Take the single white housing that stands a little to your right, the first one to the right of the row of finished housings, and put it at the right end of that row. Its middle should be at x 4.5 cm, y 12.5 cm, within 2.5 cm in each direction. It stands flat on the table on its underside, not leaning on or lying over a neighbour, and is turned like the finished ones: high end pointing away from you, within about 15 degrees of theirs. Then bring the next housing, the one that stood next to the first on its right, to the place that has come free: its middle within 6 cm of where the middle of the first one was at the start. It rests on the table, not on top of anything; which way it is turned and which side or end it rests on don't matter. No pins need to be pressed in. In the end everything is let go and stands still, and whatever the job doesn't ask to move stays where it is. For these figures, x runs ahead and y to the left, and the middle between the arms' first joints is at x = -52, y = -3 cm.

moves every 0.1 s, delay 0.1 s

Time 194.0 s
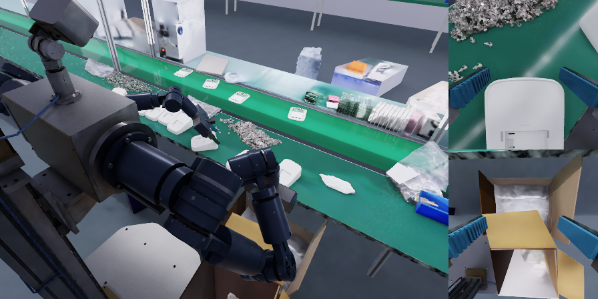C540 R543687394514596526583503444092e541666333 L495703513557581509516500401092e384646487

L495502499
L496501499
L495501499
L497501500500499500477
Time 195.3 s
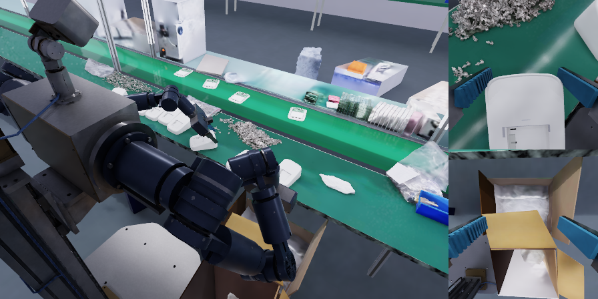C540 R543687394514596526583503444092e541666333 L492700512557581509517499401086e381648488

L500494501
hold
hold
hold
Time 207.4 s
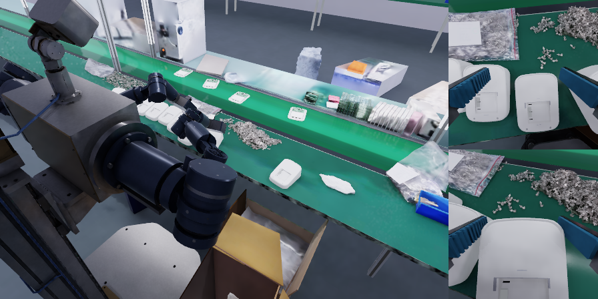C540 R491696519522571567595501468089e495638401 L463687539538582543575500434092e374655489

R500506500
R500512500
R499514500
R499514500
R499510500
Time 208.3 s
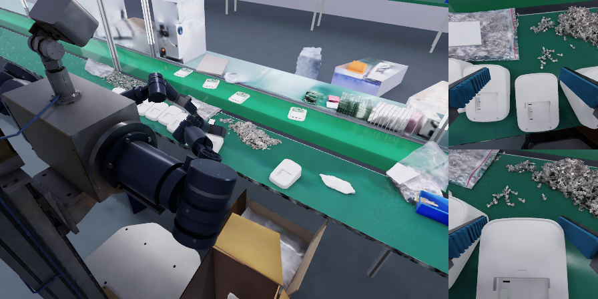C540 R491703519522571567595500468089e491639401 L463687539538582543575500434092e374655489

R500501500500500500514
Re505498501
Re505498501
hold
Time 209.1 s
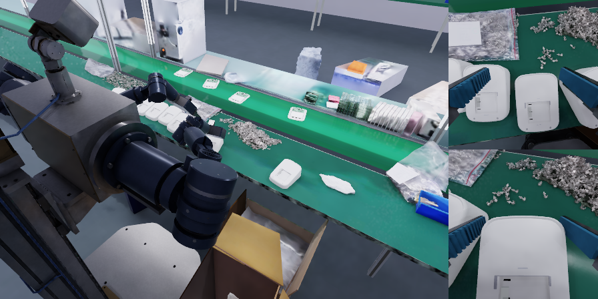C540 R491703519522571567595500468093e492638401 L463687539538582543575500434092e374655489

R500488500
R500486500
R501486500
R501487499
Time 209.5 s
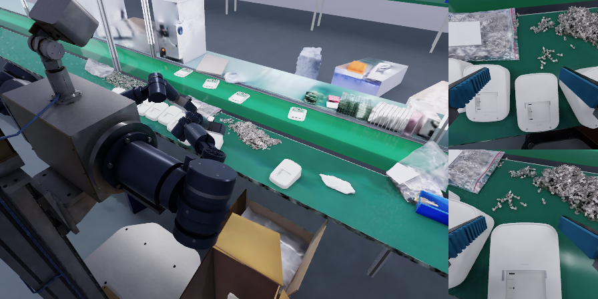C540 R491698519522571567595501468093e495637401 L463687539538582543575500434092e374655489

R501493499
R502494496
R503491493
R504490492
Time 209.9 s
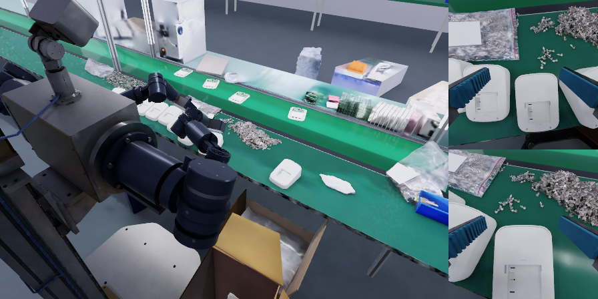C540 R491694518522571567595501468093e499637401 L463687539538582543575500434092e374655489

R504490491
R504491491
R504491491
R503491492
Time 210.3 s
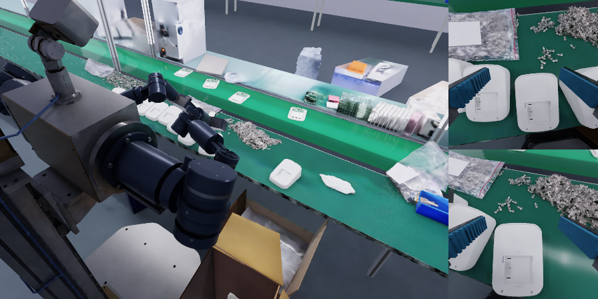C540 R492689514522571567595501468093e505638400 L463687539538582543575500434092e374655489

R502496495
hold
hold
hold
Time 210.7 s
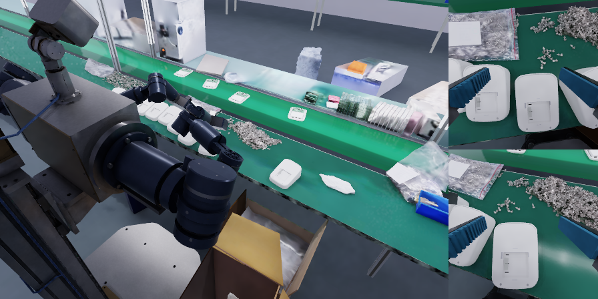C540 R493687513522571567595501468093e507638400 L463687539538582543575500434092e374655489

hold
hold
hold
hold
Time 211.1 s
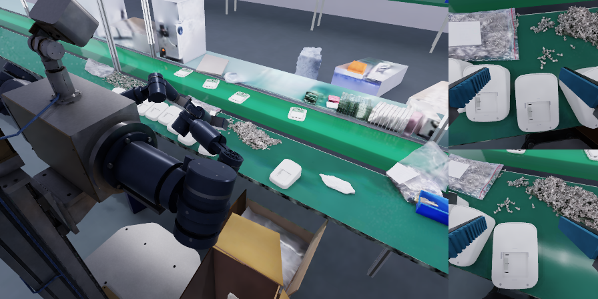C540 R493687513522571567595501468093e508638400 L463687539538582543575500434092e374655489

hold
hold
hold
hold
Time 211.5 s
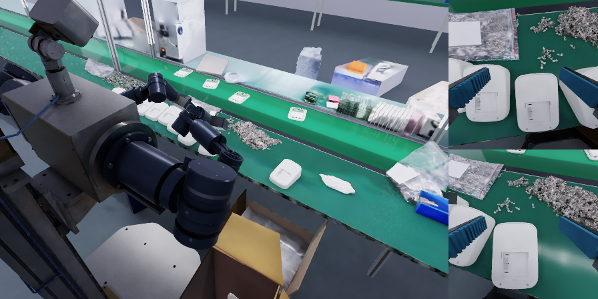C540 R493687513522571567595501468093e508638400 L463687539538582543575500434092e374655489

hold
hold
hold
hold
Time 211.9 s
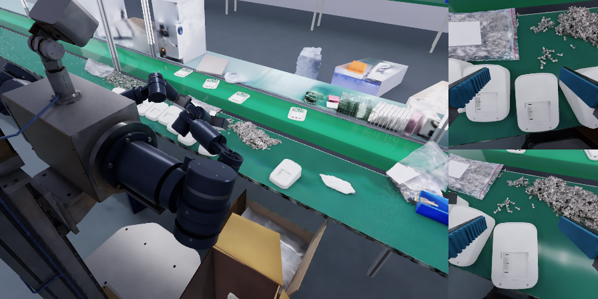C540 R493687513522571567595501468093e508638400 L463687539538582543575500434092e374655489

done
